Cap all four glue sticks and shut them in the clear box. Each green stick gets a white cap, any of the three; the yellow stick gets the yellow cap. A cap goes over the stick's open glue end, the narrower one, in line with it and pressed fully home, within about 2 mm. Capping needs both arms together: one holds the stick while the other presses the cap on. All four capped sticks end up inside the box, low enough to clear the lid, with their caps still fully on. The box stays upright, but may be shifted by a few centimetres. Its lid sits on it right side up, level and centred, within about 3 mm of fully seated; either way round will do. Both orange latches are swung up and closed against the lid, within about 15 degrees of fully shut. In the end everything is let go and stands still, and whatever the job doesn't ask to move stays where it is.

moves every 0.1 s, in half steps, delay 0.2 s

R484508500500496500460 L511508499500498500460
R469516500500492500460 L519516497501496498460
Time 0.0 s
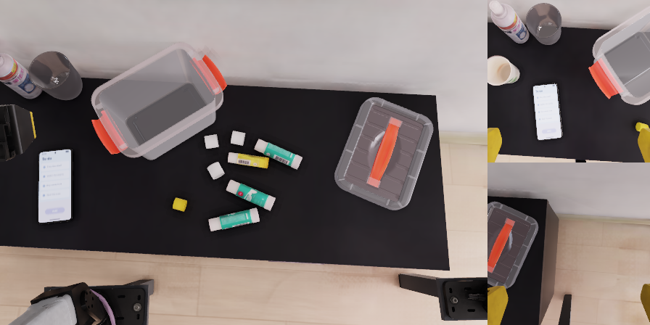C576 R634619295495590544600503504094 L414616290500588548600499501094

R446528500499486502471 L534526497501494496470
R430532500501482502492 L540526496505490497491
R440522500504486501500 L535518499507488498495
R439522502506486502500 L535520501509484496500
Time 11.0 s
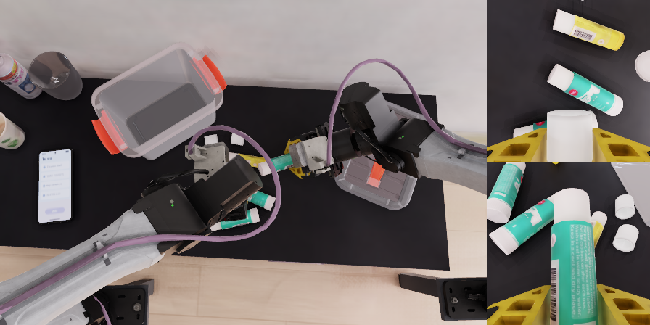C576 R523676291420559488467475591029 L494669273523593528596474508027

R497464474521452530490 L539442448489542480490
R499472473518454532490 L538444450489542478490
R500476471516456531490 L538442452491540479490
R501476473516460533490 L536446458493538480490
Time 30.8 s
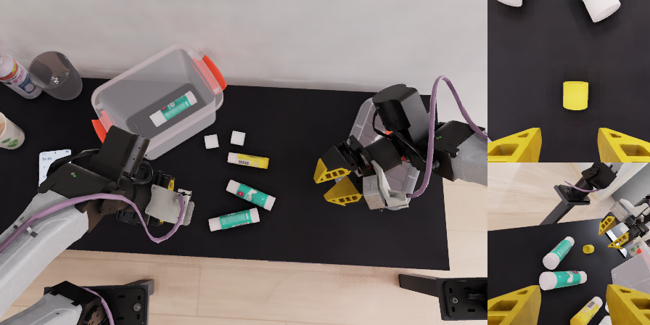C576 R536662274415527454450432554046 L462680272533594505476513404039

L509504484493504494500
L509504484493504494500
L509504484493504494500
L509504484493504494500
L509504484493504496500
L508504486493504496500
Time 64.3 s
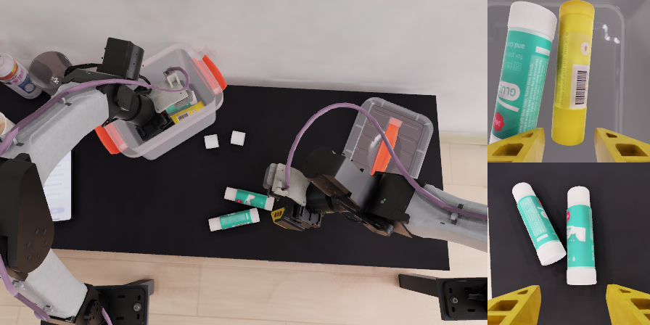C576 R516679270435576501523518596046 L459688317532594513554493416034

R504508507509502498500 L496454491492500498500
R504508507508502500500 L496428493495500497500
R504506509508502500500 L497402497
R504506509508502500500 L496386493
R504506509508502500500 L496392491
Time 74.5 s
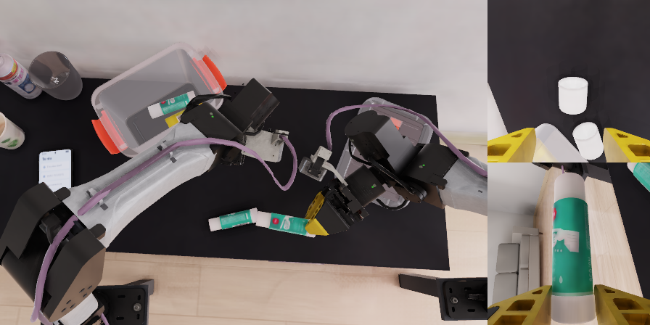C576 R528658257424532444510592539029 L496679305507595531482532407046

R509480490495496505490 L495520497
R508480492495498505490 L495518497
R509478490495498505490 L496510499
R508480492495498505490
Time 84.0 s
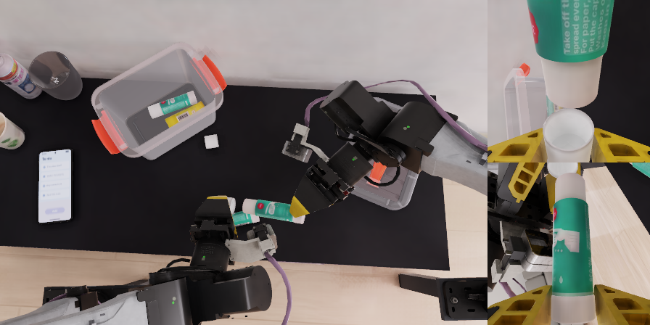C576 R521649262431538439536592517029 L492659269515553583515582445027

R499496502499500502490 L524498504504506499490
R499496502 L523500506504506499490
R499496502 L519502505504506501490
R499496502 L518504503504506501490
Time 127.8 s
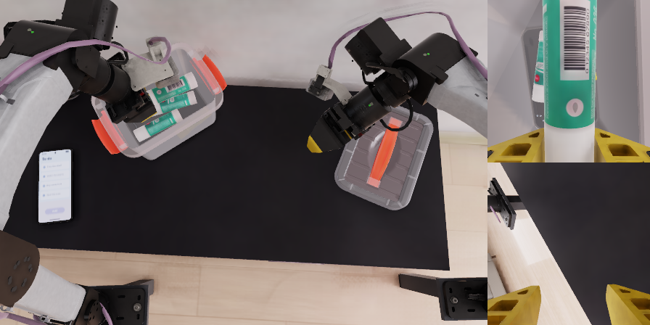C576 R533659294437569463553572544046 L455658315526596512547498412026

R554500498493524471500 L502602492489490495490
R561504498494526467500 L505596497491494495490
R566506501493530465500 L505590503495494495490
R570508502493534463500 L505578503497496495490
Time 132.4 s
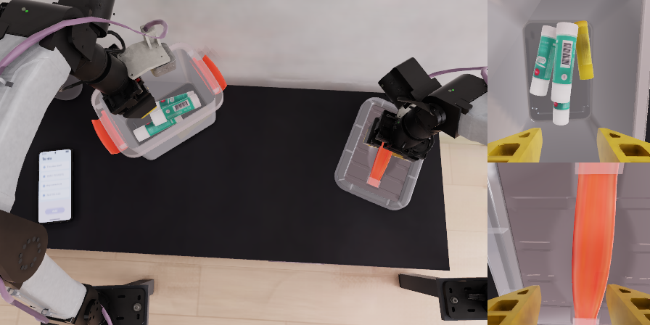C576 R575686301495600500592505462046 L455654316526596507554492416038

R518492496500504494500 L500502492
R511492497 L500502492
R507492498 L500502492
R505492497 L502502494
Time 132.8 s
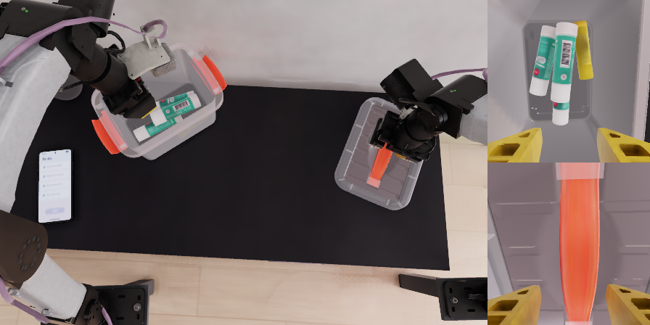C576 R577686301498600500591502460046 L455654316526596507554492416038

R505492497 L501502496
R503494497 L501502496
R502494499
R504494499
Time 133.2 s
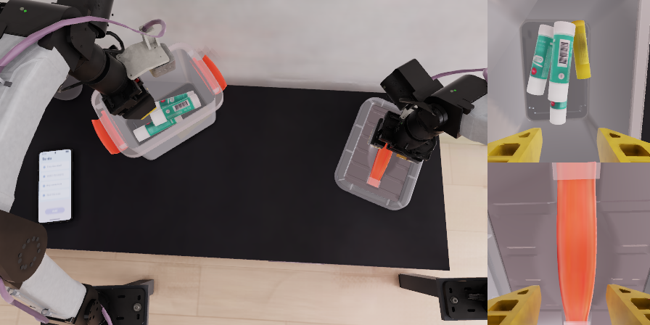C576 R577686301498600500591501459046 L455654315527596506554490416038

R502494499
R502492499
R507498498 L501502498500500500510
R509504498 L501502498500500500510
R509512498499500498500 L501502498500500500506
R508516500
R503520503
R504526501
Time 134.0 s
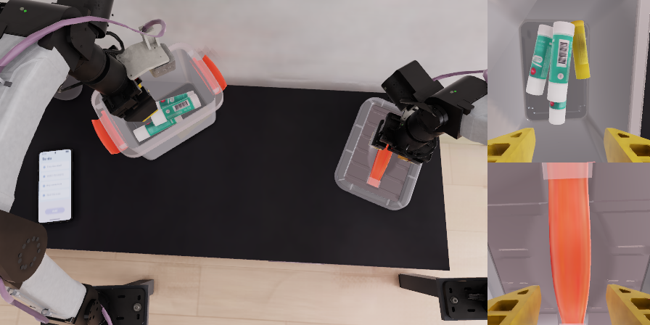C576 R578687300499600499591501459046 L455654315527596506554490417047

R502530501
R502534499 L499502496
R502532499
R505530497497498497500
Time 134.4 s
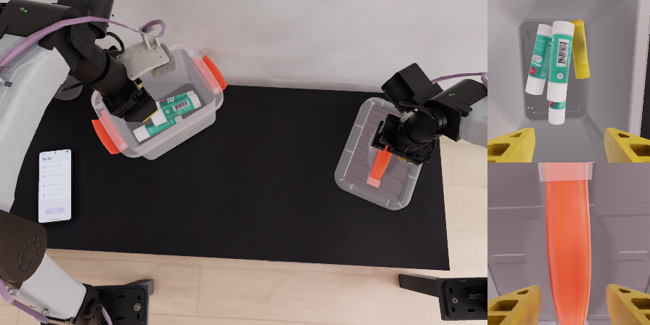C576 R579689300499600500591501459046 L455654315527596505554490417047

R502524499495498497500
R502522499495498497500
R502520499495500497460
R502518499497500497460
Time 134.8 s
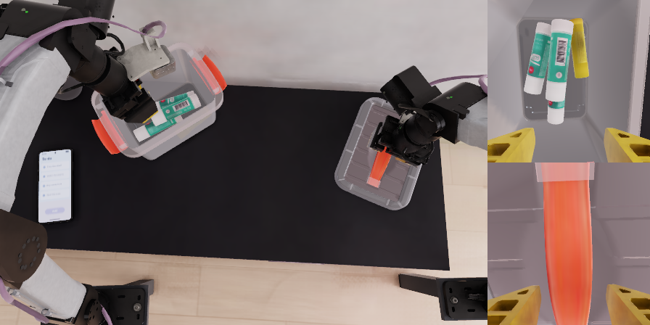C576 R579690300498600501591502459046 L455654314527596505554489417047

R502518499497498497471
R502518499497498497471
R502518499497498497471
R500498500
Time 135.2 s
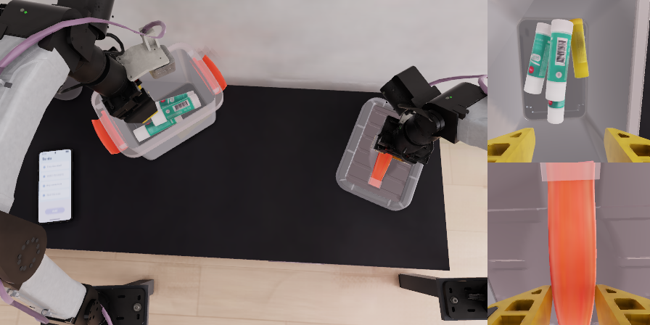C576 R579690300499600500591501459030 L455654314527596505554490417047

R498478501498500499490
R482462499498504499490
R465446499500510500490
R436452499500514500490
R417464492500518500490
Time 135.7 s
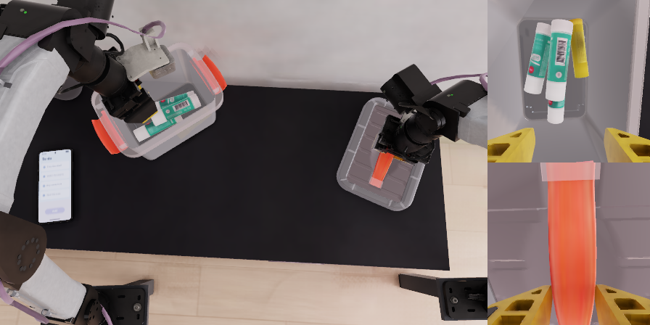C576 R579688300499600500590500457030 L455654314527596505554490417047

R421484487496518499490
R424504482493520496490
R426512482491524495490
R427510485493522496490
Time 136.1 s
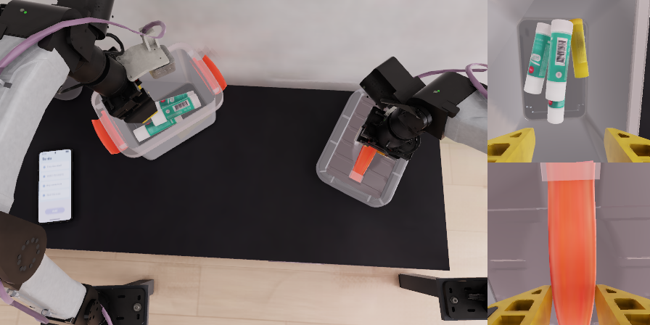C576 R566681301497600503588504452030 L455654314527596505554490417047

R421506487495522497490
R419504486495524497490
R426506489495522497490
R426512484495522497490
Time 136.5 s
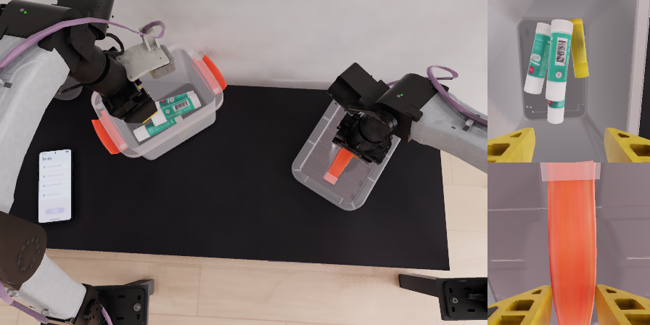C576 R553682300498600502583503444030 L455654314527596505554490417047

R424516482493522494490
R438516483493520494490
R446526484495518495490
R462534481493516494490
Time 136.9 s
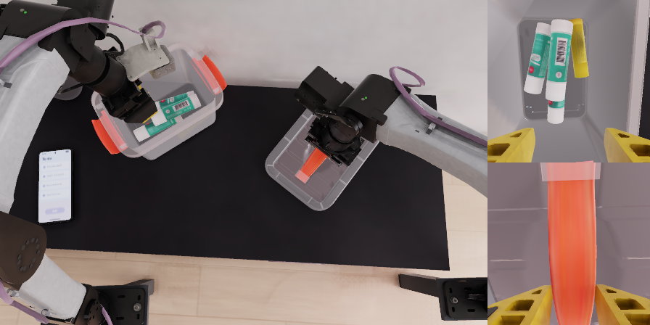C576 R540682299497600502577504436030 L455654314527596505554490417047

R474540489493512494490
R479544492495508495490
R490540491495504495490
R491534494
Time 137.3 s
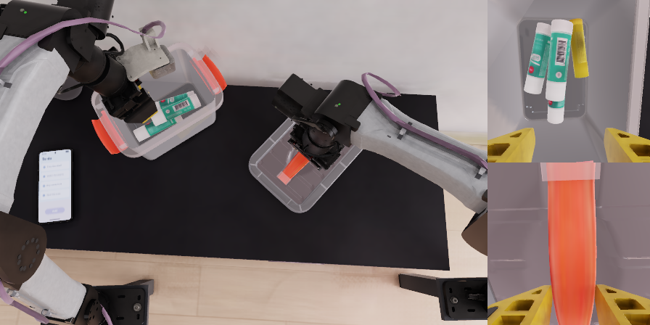C576 R534685298498600501572502431030 L455654314527596505554490417047

R491524495
R493522494
R496522493
R496522493
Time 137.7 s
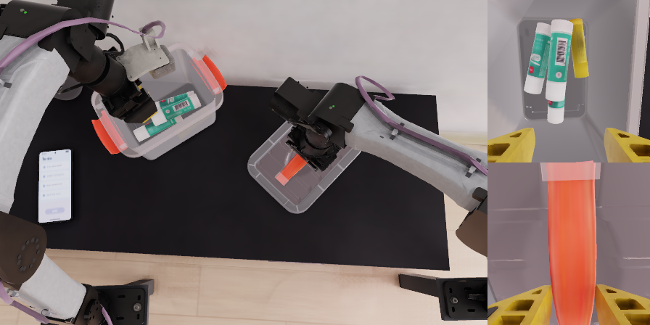C576 R533687298498600501571502430030 L455654314527596505554490417047

R496522491497500497519 L507500496
R498522491497500497519 L514498493
R498522491497498497517 L526498486
R499522489 L538494483502496501500
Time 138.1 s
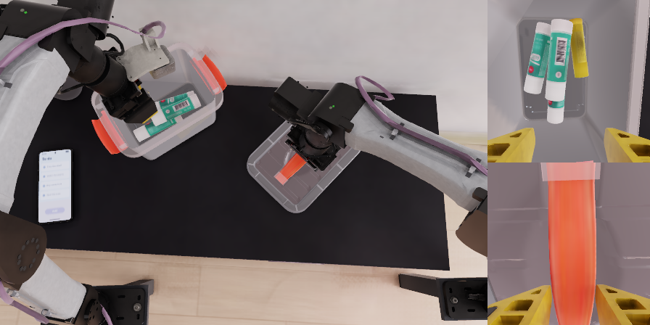C576 R533687298498600501571503429039 L455654314527596505554489417047

R499508489497496497500 L552490477504496501500
R499492489497494497500 L558488478506494502500
R499486489502484501500 L564490478508490502500
R499480489505474505500 L566494478507488504500
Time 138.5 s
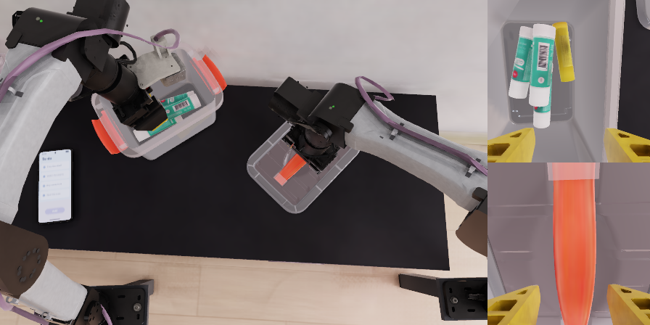C576 R533688298498600502571503429047 L461654310527596504554488417047

R498476491511462511500 L570498477507488504500
R493468494516454517500 L573498482507486504500
R487462501521450522500 L574502485507484504500
R484462506525448523500 L574504487507484504500
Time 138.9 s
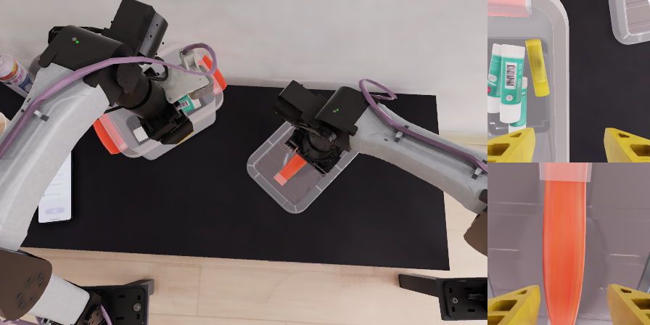C576 R535687297497600502577503436047 L472653304526596505555489417047

R488466507525446521500 L575508489509484505500
R490466508527446522500 L575512491509484505500
R495464509530446520500 L577520498509484505500
R498462508530446520500 L579528500507484504500
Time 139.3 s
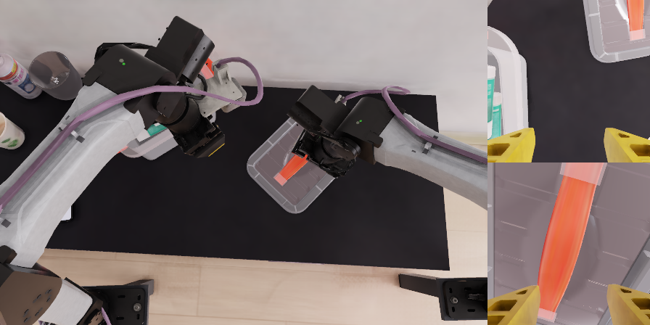C576 R537683295487599510590516458047 L487654298525596508558491419047

R502460509532446521500 L581538507507482506500
R506460510534446521500 L583542514507484506500
R510460509534448519500 L586540521509484505500
R512460507537448518500 L585538523510484503500
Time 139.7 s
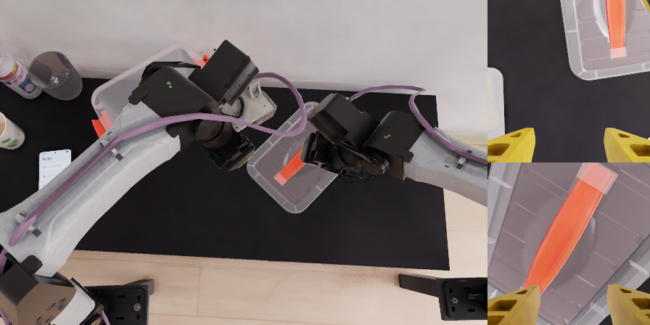C576 R540680294479596516595524479047 L497657294523597509561493421047

R512458507537448518500 L584540525510484501500
R517458507538448519500 L584544525510484501500
R519456507539448517500 L586546525510486503500
R521454506541448515500 L586548525512486503500
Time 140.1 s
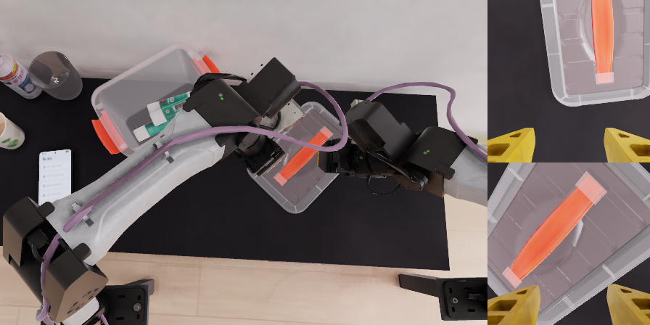C576 R547676293470592523595530504047 L509663294522597510564494423047

R522452504543448516500 L583548524512486503500
R524450502544448514500 L575550522510486503500
R529450501544450512500 L567552522510488503500
R531448502546450512500 L560552522510488503500
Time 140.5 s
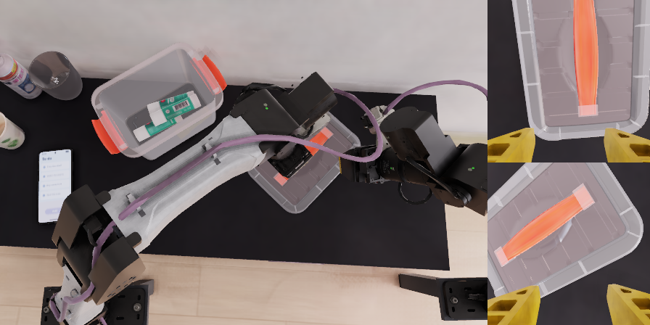C576 R555672291460587531591532528047 L521669294520597512567496426047

R512458503537460510500 L540540519510490503500
R510462503533464509500 L535540518508492502500
R505464503531466508500 L530536518508492500500
R509470498527468507500 L530536518510494501500
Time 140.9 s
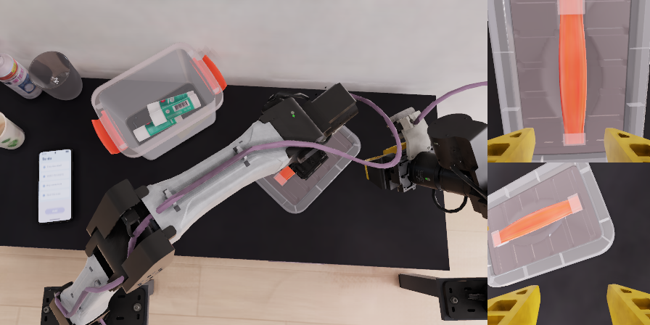C576 R564667291453580537584527548047 L528675295519597514569497428047

R508468500527472507500 L526540517508494500500
R500468500525474509500 L523538514508496502500
R500472500521476508500 L521536514508496502500
R498474501519480507500 L517536515508496502500
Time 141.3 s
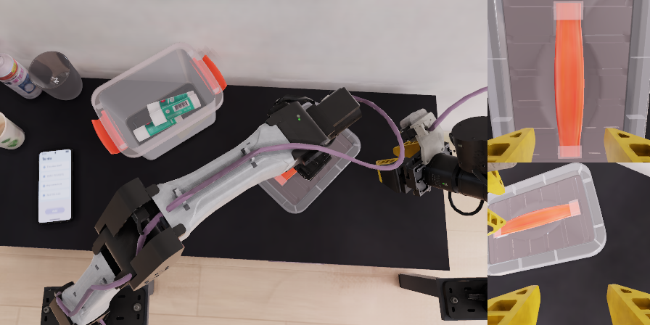C576 R568665290448576540578522558047 L531678295519597515570497429047

R496476501517482507500 L515536512508498502500
R496478499517482507500 L513536512508498502500
R498478499515484506500 L510542511505498503500
R498478501514486508500 L506542508505498505500
